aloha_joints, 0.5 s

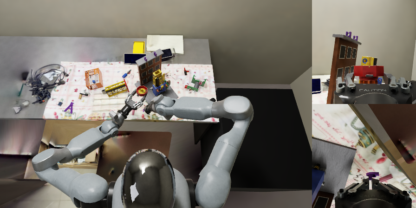R joints 38 61 -89 101 -69 28 -22, 513 43 69, 34 40 -85, -75 66 1, 7. L joints 17 -36 48 -98 -64 -29 -4, 575 56 172, 76 -64 10, -65 -75 12, 65. Camera -1 -19 1221, 43 -1 -90, -2 -100 0
[0.302, -0.633, 0.830, -1.713, -1.119, -0.513, -0.074, 0.64, 0.667, 1.063, -1.546, 1.765, -1.199, 0.495, -0.392, 0.07]

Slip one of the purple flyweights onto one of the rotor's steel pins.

[0.302, -0.633, 0.830, -1.713, -1.119, -0.513, -0.074, 0.23, 0.835, 0.979, -1.466, 1.936, -0.769, 0.420, -0.760, 0.00]
